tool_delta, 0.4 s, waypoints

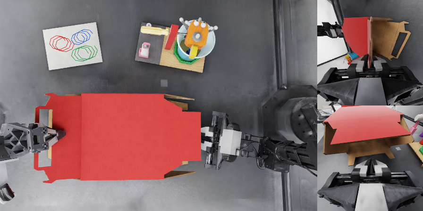R 133 839 -32, -90 40 14, 16 0 99, 0. L -177 710 -26, 73 68 10, -68 73 -2, 3. Camera 867, 7 100 6, 100 -7 0

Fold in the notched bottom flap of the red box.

R486475470501499499500 L500500500500500500497
